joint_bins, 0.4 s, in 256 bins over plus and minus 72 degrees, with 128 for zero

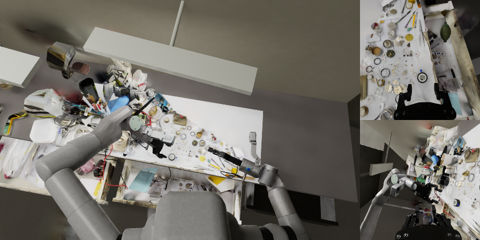R joints -20 35 -2 -108 95 46 26, 351 -119 178, 48 88 1, 23 -11 -97, 26. L joints -98 40 124 -86 -49 1 -56, 387 85 92, -20 -53 -82, -93 36 0, 51. Camera 44 35 1190, 41 -2 -91, -4 -100 0

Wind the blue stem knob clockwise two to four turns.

done
